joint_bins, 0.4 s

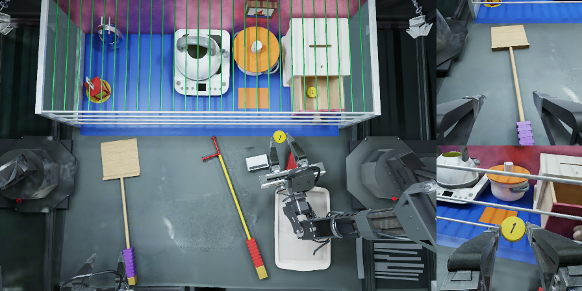R joints 26 16 46 -72 87 151, 85 -173 103, 96 21 -19, 22 -97 5, 29. L joints -57 25 4 25 109 -151, -197 241 112, 81 3 -58, 3 -100 -2, 53. Camera -1 -7 853, 9 -2 -100, 0 -100 2

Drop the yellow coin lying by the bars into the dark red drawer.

139 125 146 148 145 151 52 128 128 128 128 128 128 229
